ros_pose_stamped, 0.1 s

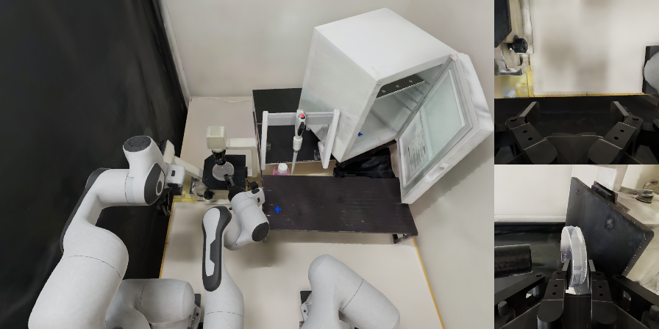R 464 80 211, 84 38 -39, -36 -16 -92, 20. L 320 276 314, -3 1 -100, -100 3 3, 85. Camera -105 -15 1177, 55 1 -83, -2 -100 -3
right_pose: {position: {x: 0.4637, y: 0.0804, z: 0.2107}, orientation: {x: -0.699, y: 0.455, z: -0.300, w: 0.464}}
right_gripper: {position: 0.0197}
left_pose: {position: {x: 0.3197, y: 0.2755, z: 0.3137}, orientation: {x: 0.695, y: -0.719, z: -0.014, w: 0.008}}
left_gripper: {position: 0.0850}

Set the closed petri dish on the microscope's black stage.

right_gripper: {position: 0.0122}
